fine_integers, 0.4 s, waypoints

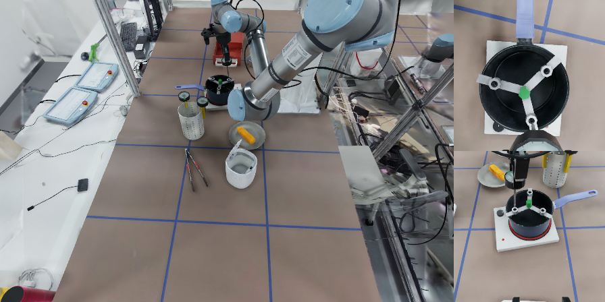R 458 -315 369, 2 54 -84, 100 -2 1, 45. L 419 -2 267, -10 -6 -99, 21 -98 4, 56. Camera 369 1119 1017, 3 -57 -82, -100 -4 0
45833,-31462,36855,-19187,-18948,-5737,4478,41863,-202,26679,30738,3200,-1579,5630

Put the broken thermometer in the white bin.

45830,-31467,36840,-19144,-19014,-5683,4466,41335,1434,29496,30733,3196,-1574,1684
